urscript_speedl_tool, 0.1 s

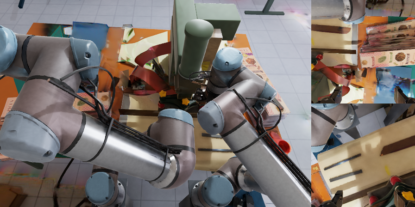R 237 687 420, 9 99 7, -91 5 42, 88. L -267 482 388, -1 88 47, -100 -1 0, 88. Camera 1043, 1 84 54, 100 -1 0

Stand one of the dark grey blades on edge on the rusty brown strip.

speedl(in_tool([-0.223, -0.175, 0.254, 0.37, -0.03, 1.03]), a=5) # right
rq_move(0) # right
speedl(in_tool([0.000, 0.000, 0.000, 0.00, 0.00, 0.00]), a=5) # left
rq_move(0) # left
